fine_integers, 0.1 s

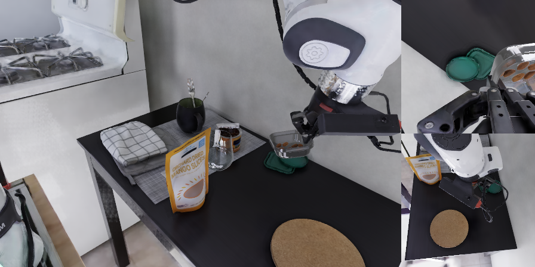R 631 -224 167, 24 31 -92, -76 65 2, 3. Camera 86 -450 509, 56 63 -53, 75 -66 1
63053,-22359,16665,-11589,25223,2654,337

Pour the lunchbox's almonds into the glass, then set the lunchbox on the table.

59533,-14866,18013,-12671,25352,2299,17
